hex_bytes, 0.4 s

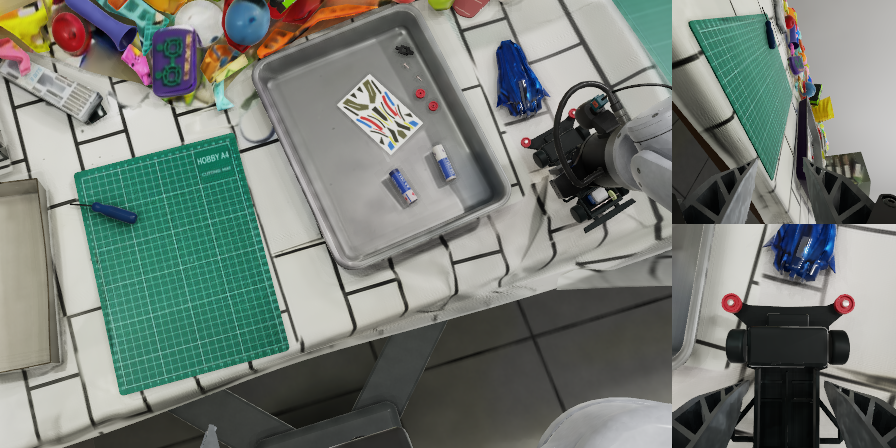R 301 1046 324, -14 96 24, 85 0 53, 52. L -141 1040 -9, 4 24 97, 26 -94 23, 32. Camera 1105, 0 97 23, 100 0 0

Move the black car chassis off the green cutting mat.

76C82F9B78047F9800CB3800800800800800800997
